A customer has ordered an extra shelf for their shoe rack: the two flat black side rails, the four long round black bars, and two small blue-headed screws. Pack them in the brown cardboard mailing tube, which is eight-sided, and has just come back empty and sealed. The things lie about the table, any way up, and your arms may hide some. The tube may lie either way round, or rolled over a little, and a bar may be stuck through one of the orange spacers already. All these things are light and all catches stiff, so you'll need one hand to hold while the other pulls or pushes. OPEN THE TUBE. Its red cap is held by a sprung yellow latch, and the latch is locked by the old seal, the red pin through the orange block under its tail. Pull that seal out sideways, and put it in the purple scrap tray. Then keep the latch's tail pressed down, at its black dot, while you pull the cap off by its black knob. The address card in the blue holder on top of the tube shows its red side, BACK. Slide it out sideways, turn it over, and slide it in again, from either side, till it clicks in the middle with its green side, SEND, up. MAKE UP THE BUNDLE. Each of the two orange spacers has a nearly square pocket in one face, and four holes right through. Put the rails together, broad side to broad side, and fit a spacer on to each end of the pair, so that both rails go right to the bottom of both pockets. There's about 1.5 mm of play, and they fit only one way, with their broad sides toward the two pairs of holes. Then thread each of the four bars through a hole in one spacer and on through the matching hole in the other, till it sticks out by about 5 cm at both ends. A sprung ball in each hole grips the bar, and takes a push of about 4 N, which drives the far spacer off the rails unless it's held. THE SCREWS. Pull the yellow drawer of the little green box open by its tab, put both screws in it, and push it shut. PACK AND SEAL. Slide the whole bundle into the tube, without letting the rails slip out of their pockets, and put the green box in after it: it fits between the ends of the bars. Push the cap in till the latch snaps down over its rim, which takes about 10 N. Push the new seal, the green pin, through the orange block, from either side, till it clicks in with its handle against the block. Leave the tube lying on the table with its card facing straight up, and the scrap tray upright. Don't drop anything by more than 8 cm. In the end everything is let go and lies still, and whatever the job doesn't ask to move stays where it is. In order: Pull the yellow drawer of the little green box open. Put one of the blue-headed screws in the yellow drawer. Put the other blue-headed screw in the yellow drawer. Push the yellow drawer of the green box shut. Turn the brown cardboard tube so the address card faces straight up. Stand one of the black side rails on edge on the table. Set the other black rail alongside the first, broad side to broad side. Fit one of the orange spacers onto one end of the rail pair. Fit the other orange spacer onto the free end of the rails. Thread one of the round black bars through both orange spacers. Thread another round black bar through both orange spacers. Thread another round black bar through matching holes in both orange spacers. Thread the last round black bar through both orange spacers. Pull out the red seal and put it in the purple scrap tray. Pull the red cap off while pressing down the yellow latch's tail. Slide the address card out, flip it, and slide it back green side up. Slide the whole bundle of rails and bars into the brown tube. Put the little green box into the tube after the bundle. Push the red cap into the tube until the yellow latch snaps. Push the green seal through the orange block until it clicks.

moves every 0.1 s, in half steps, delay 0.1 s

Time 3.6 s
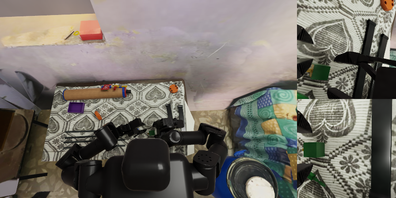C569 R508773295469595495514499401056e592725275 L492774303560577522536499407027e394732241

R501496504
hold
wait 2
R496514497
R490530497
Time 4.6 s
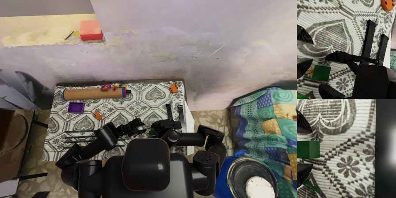C569 R505781294469595496514500401056e591728272 L492774303560577523536500407027e394731241

R494512499500500500462
R496504499500500500462
R496500497500500500470
R498502498500500500486
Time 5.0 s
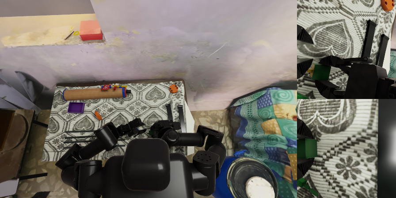C569 R505782294469595496513500401034e590729272 L492774303560577523536500407027e394731241

R498500498500500500486
R498500500500500500486
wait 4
R498482500
R500462502
R508474533502484500490
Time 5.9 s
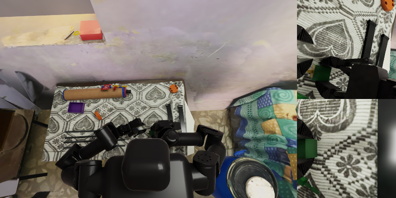C569 R505779294470595495513499401034e591727274 L492774303560577523536500407027e394731241

R516496561502472498490
R530508575503478494490
R527506570503480494490e520460529
R519506551503486496490e515464526
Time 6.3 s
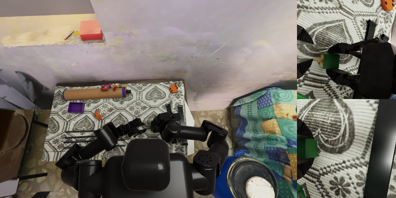C569 R508780304472596491530499405034e593723277 L492774303560577523536500407027e394731241

R516502543504492497490
R508504515
R505502507
hold
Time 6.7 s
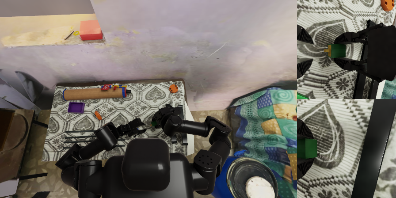C569 R510780310474596491535501406034e595718281 L492774303560577523536500407027e395732241

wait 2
L515510506
L529520512
L540522516
L542524518
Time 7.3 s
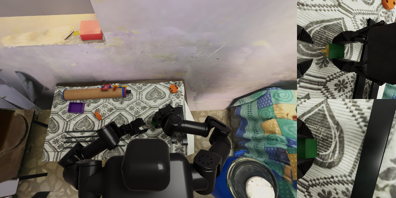C569 R510780310474596491536500407034e595718281 L496778305559577523536500407027e398734243

L534518515
L523512511
L511504508502502498473
L506500503502502498473
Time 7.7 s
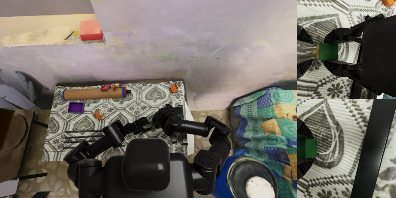C569 R510780310474596491536500407034e595718281 L501780307560577523535500406019e401736246

L500500500500500500481
L500500500500500502495
L500500500500500500495
L500500500500500500495
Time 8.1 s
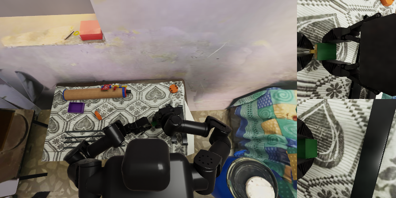C569 R510780310474596490536500407034e595718281 L501780307560577523535500406006e401736246

hold
hold
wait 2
L488500496
L477500491
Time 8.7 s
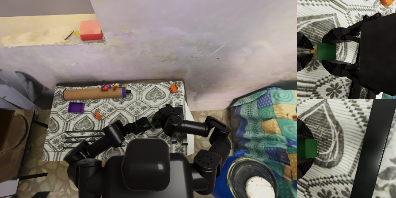C569 R510780310474596490536500407034e595718281 L500780307560577523535500406006e400735245

L473500490
L477500491
L481500493
L488500496
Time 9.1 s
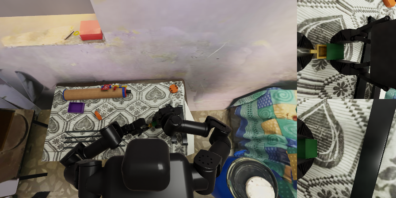C569 R510780310474596490536500407034e595718281 L496781305560577523535500406006e397733243

L490498497
L488498496
L486498496
L489500494
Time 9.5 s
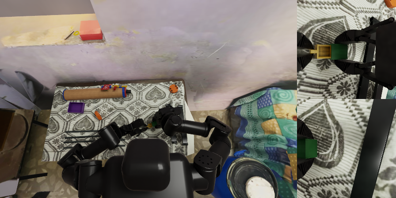C569 R510780310474596490536500407034e595718281 L494781304560577523535500406007e395732241

L488500496
L494498497500500500519
L496500499500500500519
L498500500500500500515
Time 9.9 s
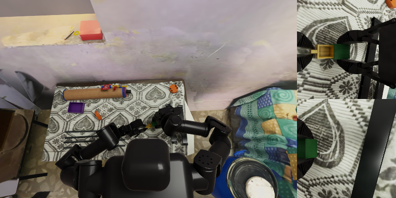C569 R510780310474596490536500407034e595718281 L492781304560577523535500406018e394731240

L500498500500500500506
hold
hold
hold
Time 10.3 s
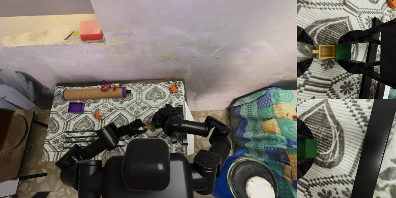C569 R510780310474596490536500407034e595718281 L492781304559577523535500406023e393731240

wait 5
L487482494
L473466490
L456474468497490506500
L447486444495480509500
L449496429492476511500
